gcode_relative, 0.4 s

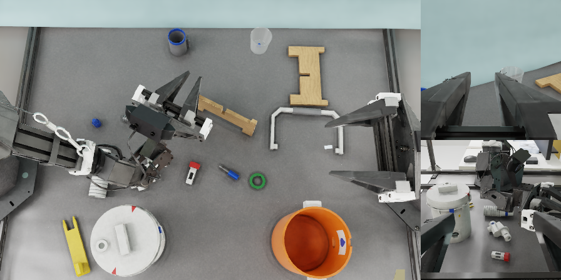R -2 -188 292, -3 100 -1, 100 3 2, 65. L 166 32 157, 90 -44 7, -44 -90 -1, 20. Camera -145 -12 810, 28 1 -96, 2 -100 0

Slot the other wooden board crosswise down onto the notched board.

T1 G91 G1 X53.6 Y31.5 Z-47.4 A-20.0 B9.5 C-12.9 S65.2
T2 G91 G1 X0.1 Y0.0 Z-0.3 A0.2 B-0.1 C0.1 S18.8
